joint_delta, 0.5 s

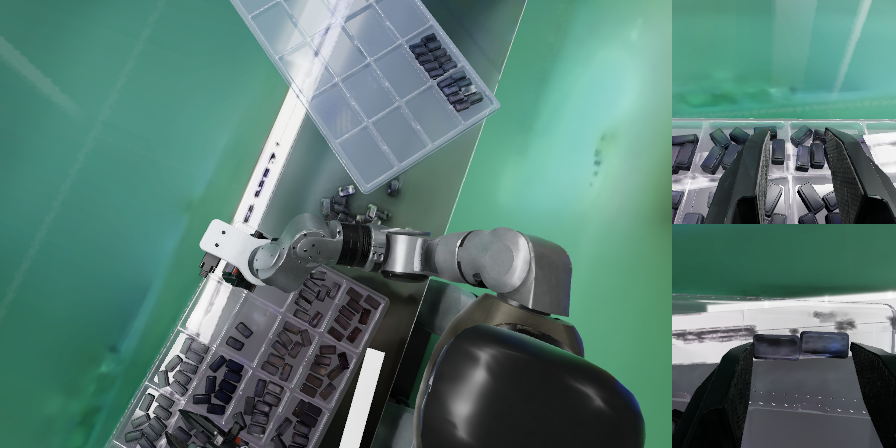R joints -45 -2 4 13 58 64 -55, 365 -55 51, 57 3 -82, -6 -100 -8, 53. L joints -5 15 15 -28 -12 42 -18, 331 188 120, 94 -17 -30, -16 -99 4, 29. Camera 169 2 881, 8 -20 -98, -93 -36 0

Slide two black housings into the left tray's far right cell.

R478491520582462445557494 L500500500500500500500499
